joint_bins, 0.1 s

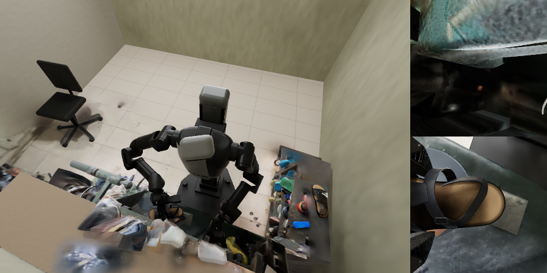R joints -15 -57 56 -131 44 40 74, 296 -193 81, 11 9 -99, 92 37 14, 83. L joints 10 18 -21 -103 30 24 35, 456 198 31, 80 12 -58, 12 -99 -4, 72. Camera 607 169 1533, -57 -16 -81, -26 96 0

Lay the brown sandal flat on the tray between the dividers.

128 128 128 128 128 128 128 153 136 130 129 117 129 128 130 87
